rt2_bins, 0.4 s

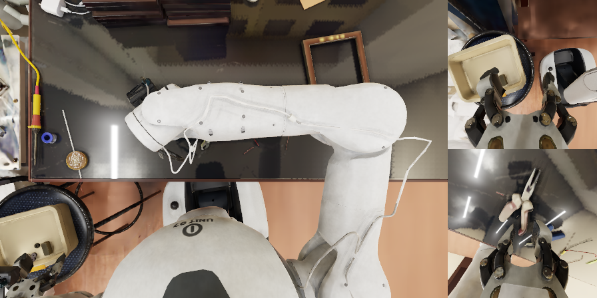R 340 33 30, 6 5 -100, 53 -85 -1, 36. L 14 472 -11, 62 -4 -78, -14 -99 -6, 82. Camera 267 -55 656, -1 -4 -100, -13 -99 4

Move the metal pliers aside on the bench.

0 127 128 121 128 129 128 182 128 128 128 128 128 128 85
